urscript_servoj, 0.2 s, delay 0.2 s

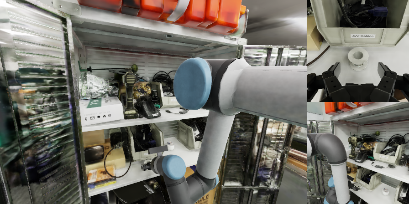R joints -174 -3 86 -227 -101 7, 713 167 61, 81 -10 -58, -12 -99 0, 72. Camera 183 437 527, 87 -45 -20, -45 -89 2
servoj([-3.0327, -0.0461, 1.4969, -3.9579, -1.7617, 0.1308])
rq_move(40)

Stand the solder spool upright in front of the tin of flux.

servoj([-3.0335, -0.0517, 1.4977, -3.9576, -1.7618, 0.1296])
